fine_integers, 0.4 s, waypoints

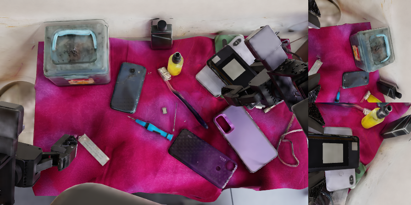R 437 -171 58, 35 34 -87, 70 -71 0, 70. L 269 230 158, 57 -9 -82, -15 -99 0, 82. Camera 157 7 912, 23 2 -97, 7 -100 0
43743,-17070,5782,-26543,-10922,-6965,6996,26857,23013,15803,29440,-2153,9320,8240

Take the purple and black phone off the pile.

33130,-6066,5065,-26388,-10807,-7081,5598,26857,23013,15803,29440,-2153,9320,8240
